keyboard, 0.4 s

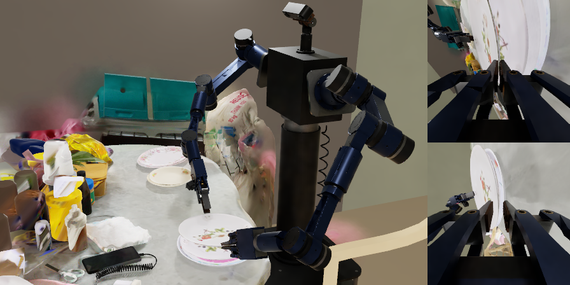R -24 782 1503, 21 47 -86, -10 88 46, 16. L 37 776 1252, -46 50 74, 10 85 -51, 2. Camera 851, 0 34 94, 100 0 0

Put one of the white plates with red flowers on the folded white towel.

R> f1 s4 q1 j1 z2 L> x2
